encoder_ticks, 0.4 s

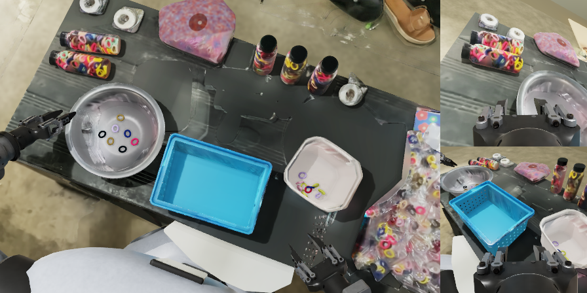R joints -109 68 44 116 -6 -9 -54, 229 -189 204, 47 57 -67, 77 -64 -1, 45. L joints 92 -58 -46 -76 -47 17 29, 334 450 101, 73 -24 -63, 8 -90 44, 47. Camera 145 -35 1260, 21 8 -98, 35 -94 0
811,2824,2552,3367,1978,1949,1437,45,3099,1392,1530,1178,1513,2243,2374,47

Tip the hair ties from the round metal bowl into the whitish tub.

811,2824,2552,3367,1978,1949,1437,46,3037,1370,1579,1251,1538,2209,2376,42
